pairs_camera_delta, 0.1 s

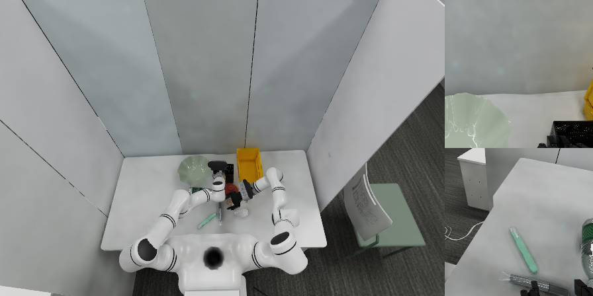R 30 297 1335, -70 50 51, -29 -85 44, 48. L -5 122 1456, 4 -22 97, 100 2 -4, 3. Camera 1371, -1 -57 -82

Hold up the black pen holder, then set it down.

R: grip=-1 | L: position x=-3 y=-23 z=-26 rotation rx=+0.5 ry=-0.3 rz=-0.1 grip=-3
